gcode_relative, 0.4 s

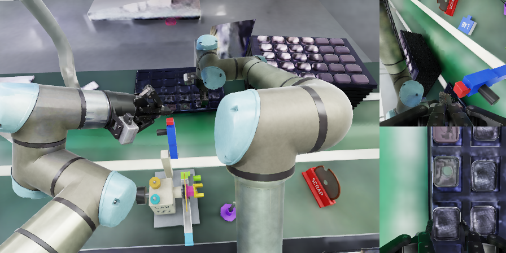R 715 -67 45, 0 0 -100, 100 2 0, 39. L 417 75 358, 42 -68 -60, -38 47 -80, 2. Camera 86 26 770, 56 -3 -83, -5 -100 0

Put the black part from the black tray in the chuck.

T1 G91 G1 X-27.8 Y-3.7 Z9.0 A0.0 B0.0 C0.0 S0.0
T2 G91 G1 X0.0 Y0.0 Z0.0 A0.0 B0.0 C0.0 S1.8
